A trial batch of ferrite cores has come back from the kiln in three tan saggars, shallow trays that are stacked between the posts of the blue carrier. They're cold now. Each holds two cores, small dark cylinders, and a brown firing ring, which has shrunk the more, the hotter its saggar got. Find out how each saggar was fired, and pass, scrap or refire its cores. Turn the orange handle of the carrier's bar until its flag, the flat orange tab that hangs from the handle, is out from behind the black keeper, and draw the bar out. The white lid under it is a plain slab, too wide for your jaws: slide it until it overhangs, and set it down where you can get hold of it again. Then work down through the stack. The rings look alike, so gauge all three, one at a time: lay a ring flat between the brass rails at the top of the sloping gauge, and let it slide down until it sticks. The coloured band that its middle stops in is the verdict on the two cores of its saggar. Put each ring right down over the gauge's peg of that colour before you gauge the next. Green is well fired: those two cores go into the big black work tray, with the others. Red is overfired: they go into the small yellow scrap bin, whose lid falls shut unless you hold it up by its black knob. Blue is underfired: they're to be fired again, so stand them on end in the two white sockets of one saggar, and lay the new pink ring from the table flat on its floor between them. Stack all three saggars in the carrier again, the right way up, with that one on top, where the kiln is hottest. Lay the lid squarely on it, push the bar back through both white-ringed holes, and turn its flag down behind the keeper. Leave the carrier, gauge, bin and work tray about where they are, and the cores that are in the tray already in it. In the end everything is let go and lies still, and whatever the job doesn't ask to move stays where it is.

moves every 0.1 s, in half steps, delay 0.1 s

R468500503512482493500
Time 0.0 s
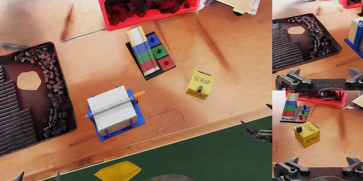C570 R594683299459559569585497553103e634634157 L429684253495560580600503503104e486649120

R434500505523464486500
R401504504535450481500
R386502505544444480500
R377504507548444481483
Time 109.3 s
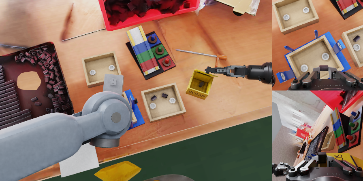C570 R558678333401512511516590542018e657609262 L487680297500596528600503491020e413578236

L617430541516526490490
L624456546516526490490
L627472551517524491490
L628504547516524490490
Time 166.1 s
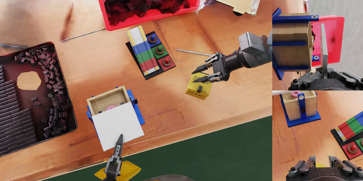C570 R551683329438579500495496600029e652581271 L489676279521502598501400501008e468645119

R620536586500520508506 L501494502
R621536584500520508500 L499496502
R619542584498520506500 L499496502
R619546584498518506500 L499496502
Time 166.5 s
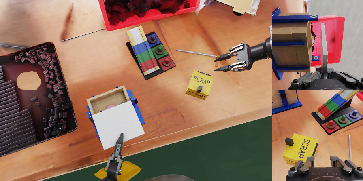C570 R573689345434574507507498600035e655588268 L489675279521502598501400502008e468645119

R599548574498516506500e482542526 L499496502
R584550567499514504500e479548527 L499496502
R548542550501510504500
R528536538502508501500
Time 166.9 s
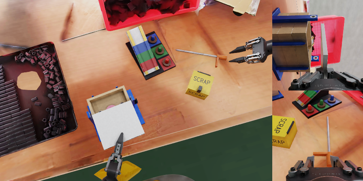C570 R590698358431571512517500599035e651595273 L489675279520502598501400502008e468645119

R513520519
R505506510
R500500506
R499500504
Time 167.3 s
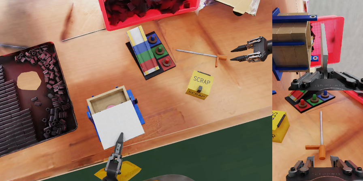C570 R593701361431571514519499598035e649597275 L489675279520502598501400501008e468646119

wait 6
L493512517
L486524533
L486532533
L491536524
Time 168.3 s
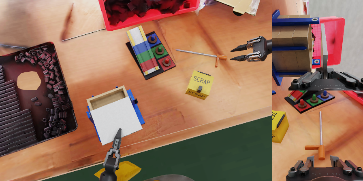C570 R593701361431571514519499598035e649597275 L487678284520501598501400501008e468650123

L496532513
L498528506
L500516500498500499515
L502508499498500501515
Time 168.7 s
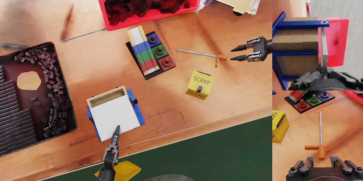C570 R593701361431571514519499598035e649597275 L486682286520502598501400501009e468653126

L502502499499500502512
L502502499
L503506497
L503506497
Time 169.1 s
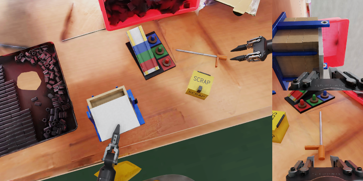C570 R593701361431571514519499598035e649597275 L486682286520502598501400501021e468652125

L501506496
L501506498
L501506498
L501506498
L501506498
L501506498
L501504498
L501504498
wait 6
L508502480
L515504458
L515504457
L512502466
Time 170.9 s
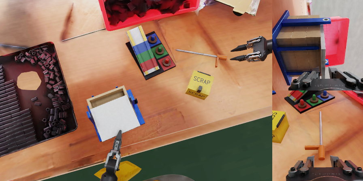C570 R593701361431571514519499598035e649597275 L488683281520502598502400502021e469650122

L507498483501500498484
L504498495501500498484
L500496500500500500489
hold
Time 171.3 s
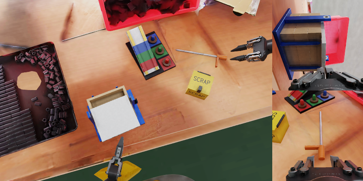C570 R593701361431571514519499598035e649597275 L489683278520502598501400502002e469647120

hold
L499498502500500500505
L499498502500500500505
hold
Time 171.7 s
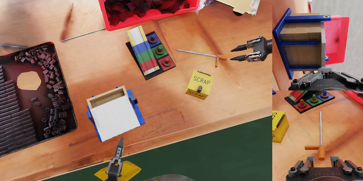C570 R593701361431571514519499598035e649597275 L489683278520502598501400502001e469647120

L494496513
L489496524
L486494531
L484498533
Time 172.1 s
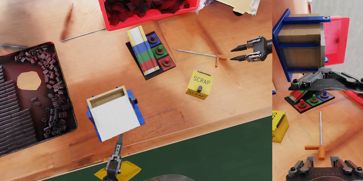C570 R593701361431571514519499598035e649597275 L488683281520502598501400502001e468649122

L484500533
L484500531
L487500523e507520517
L488500517e509516513
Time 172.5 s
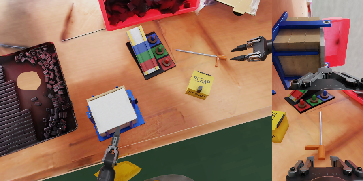C570 R593701361431571514519499598035e649597275 L485683287520502598501400502001e468653126

L493500510
L496500505
hold
hold
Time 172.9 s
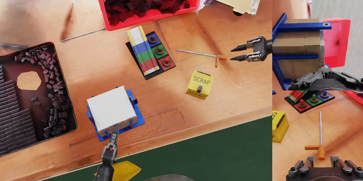C570 R593701361431571514519499598035e649598276 L485683288520502598501400502001e468655127

R487512502
R476526503
R470530502
R478526504
R482520503
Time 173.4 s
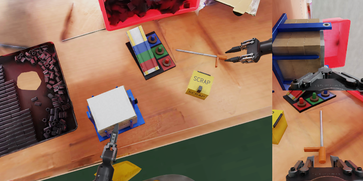C570 R588706362431571514519499598035e646599278 L485683288520502598501400502001e468655127

R484516504
R491510502499500502464
R498502501499500502464
R502500499500500500475
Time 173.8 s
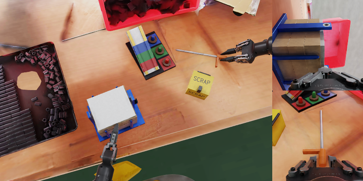C570 R585709362431571514519499598021e645601280 L485683288520502598501400502001e468655127

R502500499500500500484
R502500499500500500484
R501500498500500500484
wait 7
R500472500504496501490 L507498475506504508500
R498444499508492502490 L515496450511508518500
R475408484527480506490 L499498448516512530500
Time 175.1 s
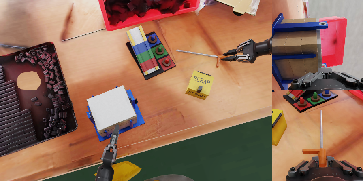C570 R586704362430570514517497599017e648599276 L486681284523499597507400497001e466653126

R452392467541468510490 L480490461520514537500
R424394442546464514490 L449480483527518550506
R409406433548464512490e550494430 L432472496531522557506
R397420419550466513490e546504430 L413468511531522564516e410494542
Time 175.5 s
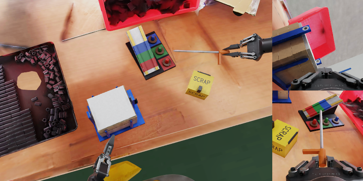C570 R576685354423561518495465594017e656593266 L478677279538490592538411475003e453647127

R394430416550468513490 L413470518528524565515e408490548
R393470405549468511490 L412472522522528567528
R392496409549470511490 L411474523515532567520
R406522417541476508490 L416476521508536565529
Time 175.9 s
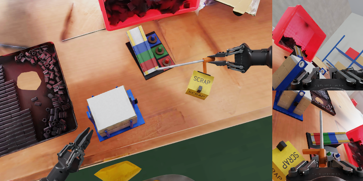C570 R555677339415547522481431570017e662595258 L462670283559499581565442451032e432641138

R422532435533482508490 L420480518503538566519
R442524457524488505490e492526512 L426484517499540565525
R459514471516490503490e496522507 L428486518496542561517e408418591
R478500489508496502490 L433490515495546559516e423424602
